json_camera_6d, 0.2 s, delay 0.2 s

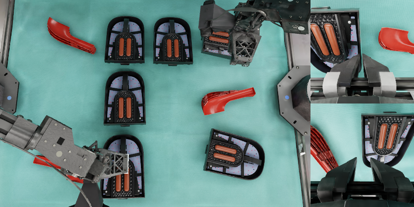R 214 -151 751, -2 21 98, 13 -97 21, 26. L -140 158 718, -2 23 97, -100 0 -2, 2. Camera 791, 1 -23 -97
{"right": {"position": [0.214, -0.151, 0.751], "rotation": [-0.991, -0.133, 0.011, 0.132, -0.969, 0.207], "gripper": 0.026}, "left": {"position": [-0.140, 0.158, 0.718], "rotation": [0.002, 0.972, -0.233, -1.000, -0.003, -0.022], "gripper": 0.002}}

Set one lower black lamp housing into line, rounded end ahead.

{"right": {"position": [0.214, -0.151, 0.751], "rotation": [-0.991, -0.132, 0.012, 0.131, -0.969, 0.207], "gripper": 0.025}, "left": {"position": [-0.141, 0.158, 0.721], "rotation": [0.001, 0.971, -0.239, -1.000, -0.006, -0.029], "gripper": 0.015}}
